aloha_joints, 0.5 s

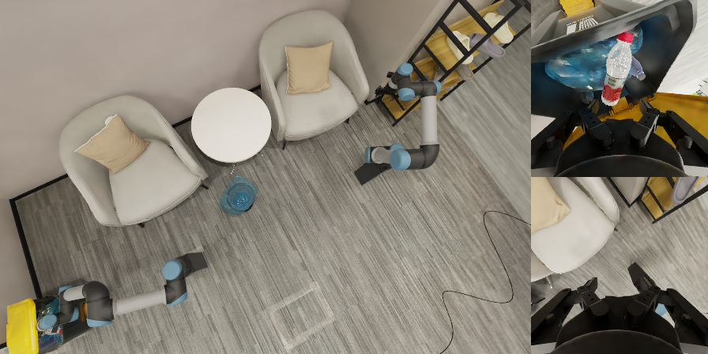R joints -205 -113 97 -72 -90 17, 332 -856 274, -3 1 -100, -67 -74 1, 85. L joints -105 -23 57 -170 -81 -161, 78 1825 -118, 3 73 -68, -87 35 34, 81. Camera -149 265 1869, 22 -11 -97, -46 -89 0
[-1.827, -0.404, 0.992, -2.972, -1.415, -2.805, 0.95, -3.575, -1.974, 1.694, -1.262, -1.571, 0.297, 1.00]

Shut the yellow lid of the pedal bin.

[-1.820, -0.460, 1.155, -3.265, -1.487, -3.011, 0.95, -3.575, -1.974, 1.694, -1.262, -1.571, 0.297, 1.00]
